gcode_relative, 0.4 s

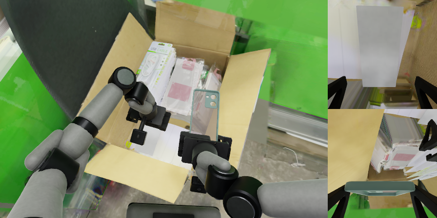R 347 -65 306, 67 -7 -74, 10 99 -1, 76. L 440 101 132, -8 3 -100, 25 97 1, 89. Camera 154 15 936, 39 4 -92, 5 -100 -3

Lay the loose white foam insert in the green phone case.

T1 G91 G1 X0.0 Y0.0 Z0.0 A0.0 B0.0 C0.0 S65.1
T2 G91 G1 X-3.2 Y-0.3 Z-10.1 A0.2 B-0.1 C-0.2 S88.9
